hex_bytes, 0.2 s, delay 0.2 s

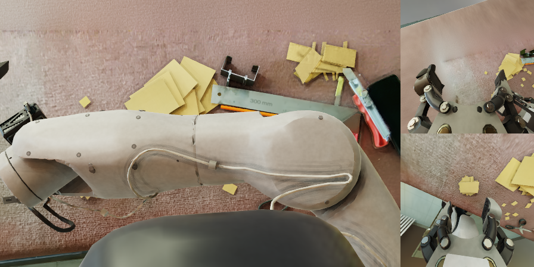R -212 823 101, -10 99 6, 79 4 62, 71. L -350 666 263, 19 55 81, 97 2 -24, 121. Camera 928, 0 98 21, 100 0 0

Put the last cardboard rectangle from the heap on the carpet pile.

done
